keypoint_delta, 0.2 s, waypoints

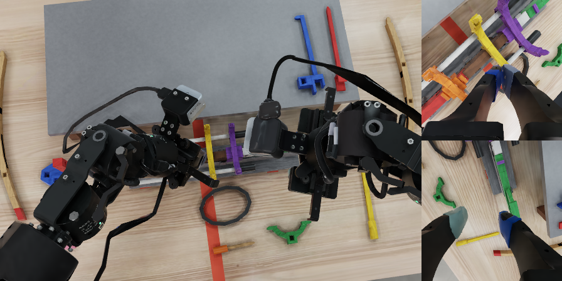R 122 667 153, -17 98 12, 17 -9 98, 35. L -16 725 170, 52 84 17, 77 -37 -52, 0. Camera 824, 0 97 26, 100 0 0

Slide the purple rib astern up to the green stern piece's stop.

R509499484461490500469492508 L528493528489509478488510476
